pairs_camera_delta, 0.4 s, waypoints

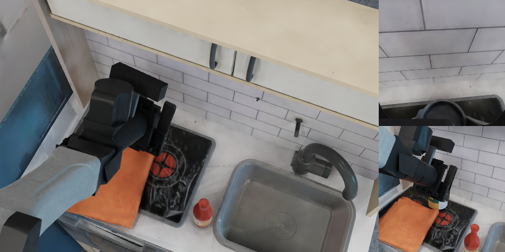R -76 2 898, 38 -34 86, 88 41 -22, 59. Camera 845, 0 -44 -90

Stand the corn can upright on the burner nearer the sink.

position x=+3 y=-20 z=-18 rotation rx=+3.6 ry=+1.0 rz=+0.0 grip=-10
